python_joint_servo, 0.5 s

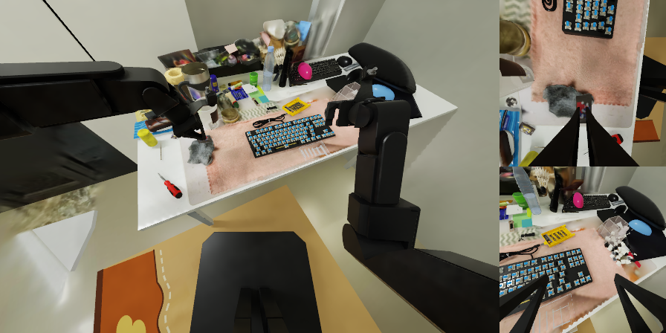R joints -18 13 -2 -113 -5 0 76, 601 -279 146, 82 -11 -56, -4 -99 13, 99. L joints 83 -51 -98 105 81 -12 -60, 523 174 115, 10 -29 -95, -92 -40 3, 9. Torso joints 120. Base. Camera 219 26 447, 50 0 -86, -1 -100 0
right.servo_j([-0.315, 0.224, -0.028, -1.971, -0.091, -0.002, 1.320])
right.gripper.move(0.099)
left.servo_j([1.448, -0.897, -1.719, 1.832, 1.416, -0.202, -1.042])
left.gripper.move(0.009)
torso.move(0.120)
base.move(0.000, 0.000, 0.000)

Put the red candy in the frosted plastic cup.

left.servo_j([1.483, -0.806, -1.684, 1.611, 1.476, -0.290, -1.130])
left.gripper.move(0.000)
